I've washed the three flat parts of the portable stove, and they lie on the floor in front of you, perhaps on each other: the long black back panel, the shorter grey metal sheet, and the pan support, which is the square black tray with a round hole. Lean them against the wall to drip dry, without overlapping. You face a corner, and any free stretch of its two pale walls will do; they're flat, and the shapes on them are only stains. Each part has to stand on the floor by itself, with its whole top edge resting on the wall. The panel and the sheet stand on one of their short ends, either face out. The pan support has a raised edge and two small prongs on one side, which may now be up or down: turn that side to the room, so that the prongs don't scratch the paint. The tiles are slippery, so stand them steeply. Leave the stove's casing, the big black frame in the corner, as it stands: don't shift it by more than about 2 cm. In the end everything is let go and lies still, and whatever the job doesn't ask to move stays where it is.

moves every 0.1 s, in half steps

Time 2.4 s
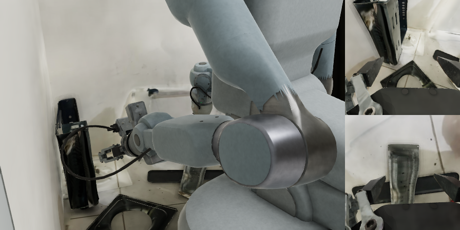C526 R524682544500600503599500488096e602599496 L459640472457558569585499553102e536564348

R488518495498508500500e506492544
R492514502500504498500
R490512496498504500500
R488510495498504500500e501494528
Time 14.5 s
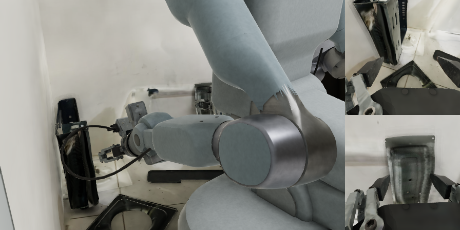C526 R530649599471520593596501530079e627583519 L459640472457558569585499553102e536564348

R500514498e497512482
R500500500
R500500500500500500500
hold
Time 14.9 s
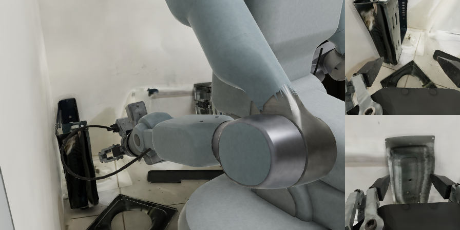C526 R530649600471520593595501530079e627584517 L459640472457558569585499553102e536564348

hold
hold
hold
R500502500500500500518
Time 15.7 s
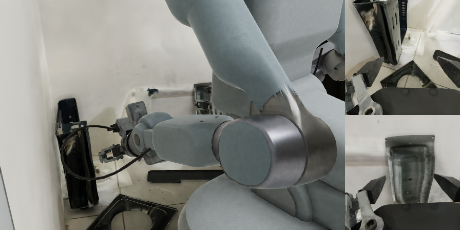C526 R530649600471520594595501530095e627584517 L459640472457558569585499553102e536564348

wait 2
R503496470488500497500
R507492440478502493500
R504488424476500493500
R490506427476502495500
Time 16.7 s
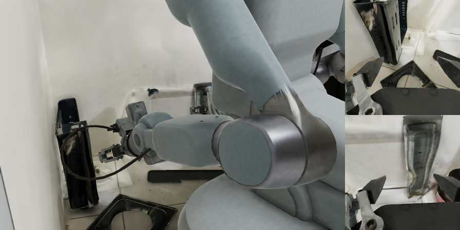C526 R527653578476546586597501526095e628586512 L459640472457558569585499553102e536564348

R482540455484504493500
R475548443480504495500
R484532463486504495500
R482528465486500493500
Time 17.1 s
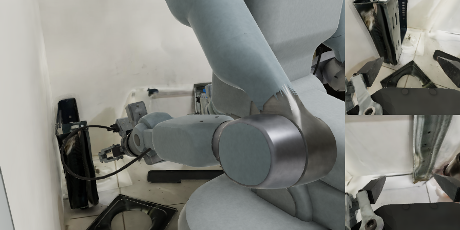C526 R523660570480555581597501523095e624590508 L459640472457558569585499553102e536564348

R476536455481498489500
R471540444479496489500e470522466
R480522467488498495500e482516469
R486524463482496491500
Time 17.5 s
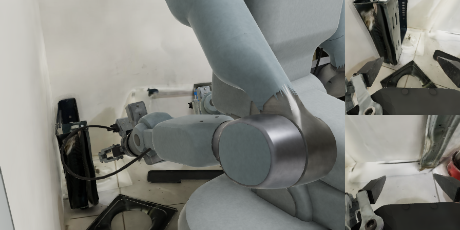C526 R518667560482567572597498526095e618593504 L459640472457558569585499553102e536564348

R480532451475488483500
R474514465482490491500
R476508469485488489500e480508491
R476516457477482483500e476510491
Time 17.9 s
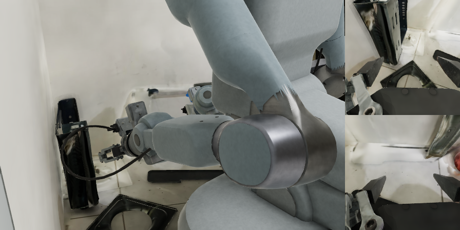C526 R513672552484579559593492536095e614595504 L459640472457558569585499553102e536564348

R468510454473480483500
R472506465475478483500
R470504466477478485500
R474506465477478483500
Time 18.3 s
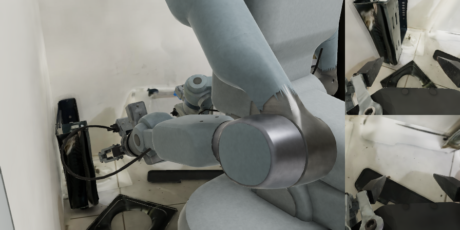C526 R507674542487591540584489553095e607596507 L459640472457558569585499553102e536564348

R474508463475478483500e453492552
R474508465475478483500e451488564
R475506473479476481500
R474510467477476481500
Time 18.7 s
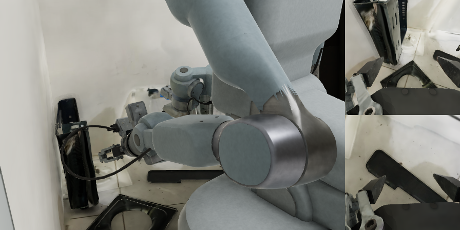C526 R503676534493597521575491566095e598594516 L459640472457558569585499553102e536564348

R476508469479474483500e428442619
R481508481481474481500
R489512483483472483500
R493514486485470485500
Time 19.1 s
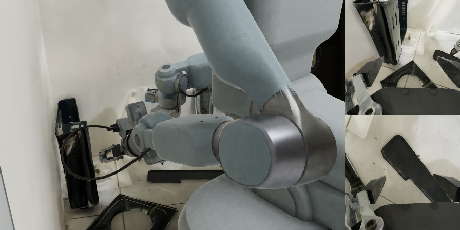C526 R497678523503600500558498581095e580578540 L459640472457558569585499553102e536564348

R510516497491466488500e405378597
R516516509494462492500e404372579
R531518520498460496500
R541518526502460500500
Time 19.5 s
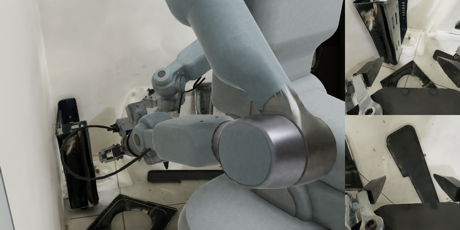C526 R498681522506600496537502593095e565558554 L459640472457558569585499553102e536564348

R547518520504464504500
R541512514504470506500
R538510506500478504500e495462518
R520504501500488502500e473458513
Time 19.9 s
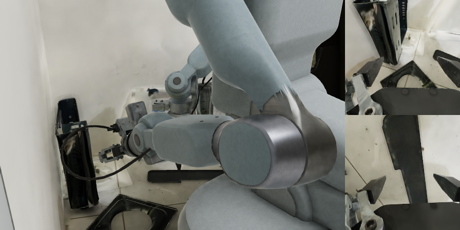C526 R506684525503600498516501599095e565549559 L459640472457558569585499553102e536564348

R513502511504488502500
R516504507502488502500
R522506503500490502500e484472505
R516506507500490502500e474464505
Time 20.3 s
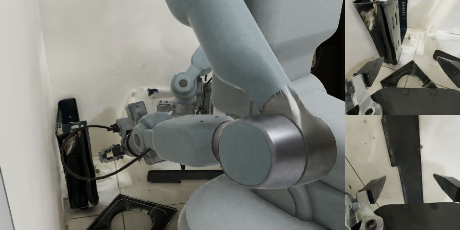C526 R509685526501600499508501600095e563544560 L459640472457558569585499553102e536564348

R516504509502488502500
R516504509502488502500
R516504503500492500500e478476501
R508502502e476478499
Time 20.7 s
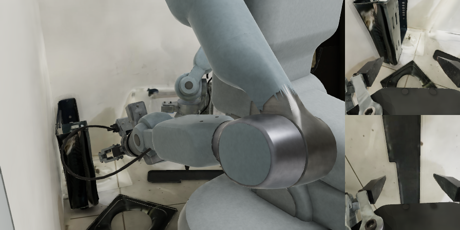C526 R511685527499600500501501600095e560540561 L459640472457558569585499553102e536564348

R504500504
R504500500
hold
hold
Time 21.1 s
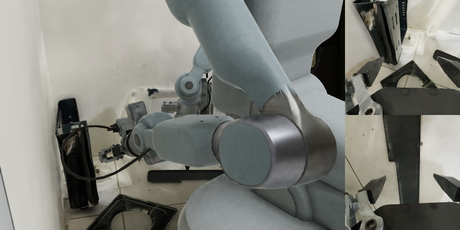C526 R511685527499600500501500600095e558539560 L459640472457558569585499553102e536564348

hold
hold
R502506502502498500485
R502512502502498500485
R502518498500498500489
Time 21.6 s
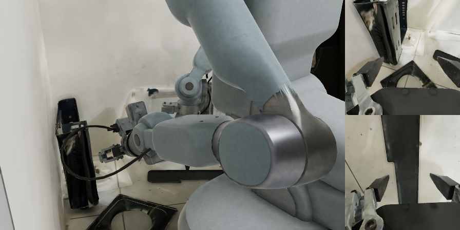C526 R511686528499600501500499600083e558539560 L459640472457558569585499553102e536564348

R502518496e476498491
R502518498e474496491
R500516504502496500500
R502516504
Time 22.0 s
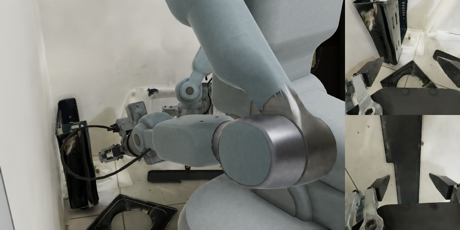C526 R511689528499600501499499600081e555540559 L459640472457558569585499553102e536564348

R504512498
R504512496
R500514498
R500518496
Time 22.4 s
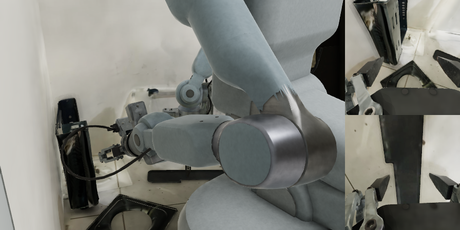C526 R512692528499600501499499600081e554541558 L459640472457558569585499553102e536564348

R502518496e488508491
R502518498e488508491
R502516498
R502516500
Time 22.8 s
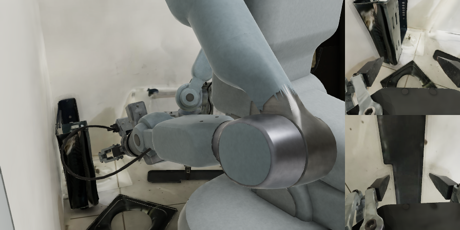C526 R512695528499600501499499600081e552543556 L459640472457558569585499553102e536564348

R502514498
R502512498
R500512496
R500512496
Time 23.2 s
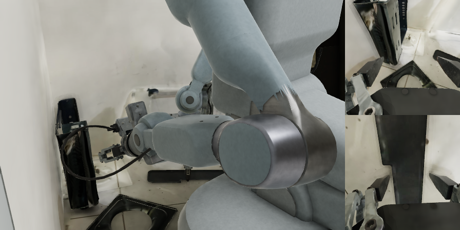C526 R512697528499600501499499600081e552544556 L459640472457558569585499553102e536564348

R500512496
R502512498
R500500500
hold
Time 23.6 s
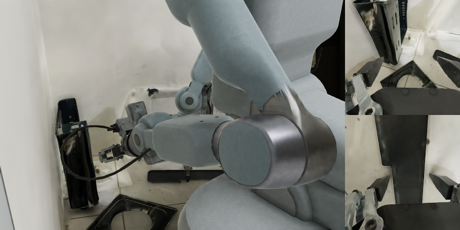C526 R511697528499600501499499600082e552545555 L459640472457558569585499553102e536564348

R500500500
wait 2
R502500500500500500494
R502500500500500500494
R502500502500500500487
R502500502500500500487
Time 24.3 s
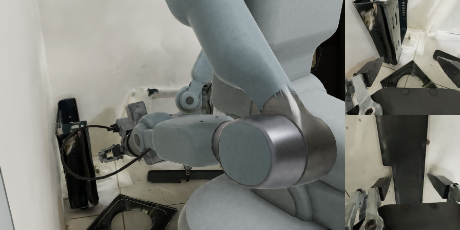C526 R511697528499600500499500600073e552545556 L459640472457558569585499553102e536564348

R502502500500500500487
R502500500500500500487
R502500500500500498487
R504502500500500498487
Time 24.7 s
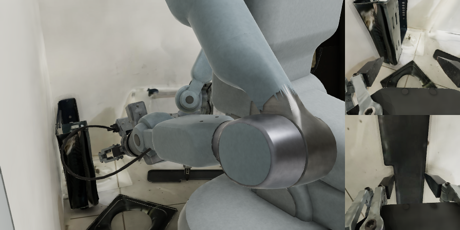C526 R511696528499600500499500600061e552544556 L459640472457558569585499553102e536564348

R504502500500500500487
R504502500500500500494
R504502500500500500494
R504502500500500498494
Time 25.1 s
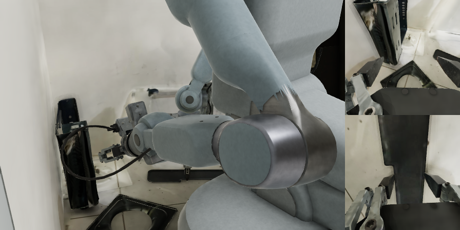C526 R511696528499600500499500600061e552544556 L459640472457558569585499553102e536564348

R504502500500500498504
R504500500
R504498500
R500500500
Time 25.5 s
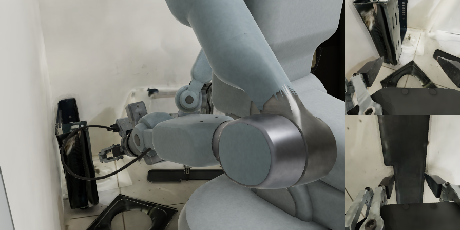C526 R511696528499600500498500600061e552544556 L459640472457558569585499553102e536564348

hold
hold
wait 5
R500482500
R500464500500500502500
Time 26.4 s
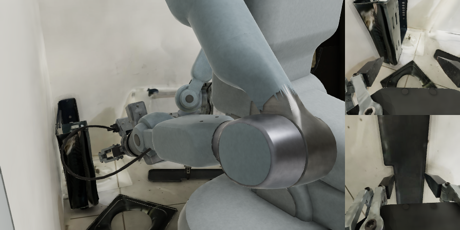C526 R512695528500600501498499600061e552544556 L459640472457558569585499553102e536564348

R496434500
R494414496
R492440494
R494478492
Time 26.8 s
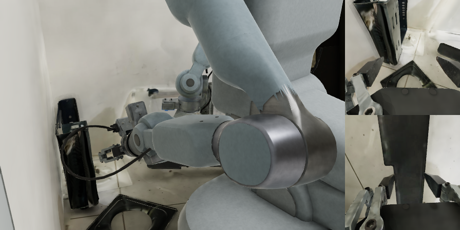C526 R511683528499600501499499600061e555534561 L459640472457558569585499553102e536564348

R500498494
hold
hold
R486486499503512510500
R474474503509524520500
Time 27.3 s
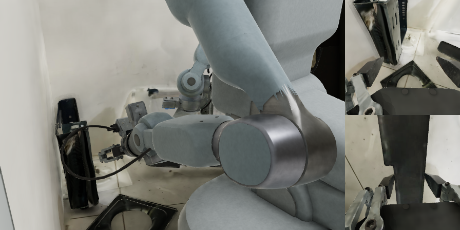C526 R509681530494600504505496600061e557534561 L459640472457558569585499553102e536564348

R470468499511528523500
R472468493511528523500
R470470491509528522500
R474470493509528522500
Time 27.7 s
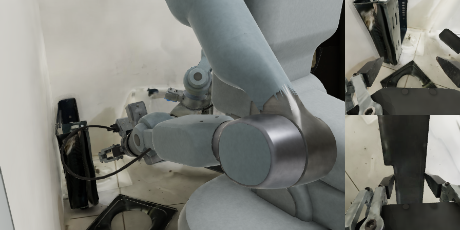C526 R503674531479596516527490596061e563536563 L459640472457558569585499553102e536564348

R472470497511528523500
R472470495511528523500e522534497
R470470495511528525500e520538493
R472470495509528522500
